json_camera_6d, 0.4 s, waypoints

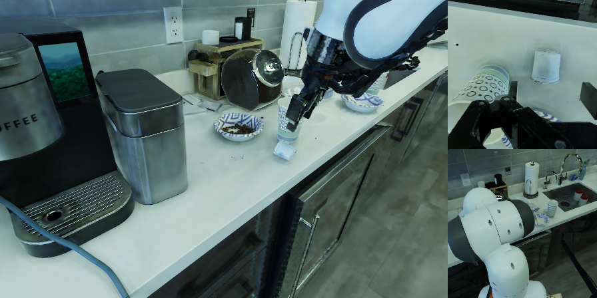R 183 -67 637, -13 69 71, -66 48 -58, 72. Camera 404, 2 -84 -55
{"arm": {"position": [0.183, -0.067, 0.637], "rotation": [0.743, 0.540, -0.395, -0.657, 0.477, -0.584], "gripper": 0.072}}

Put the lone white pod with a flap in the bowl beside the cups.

{"arm": {"position": [0.169, -0.065, 0.645], "rotation": [0.734, 0.562, -0.381, -0.664, 0.476, -0.577], "gripper": 0.072}}
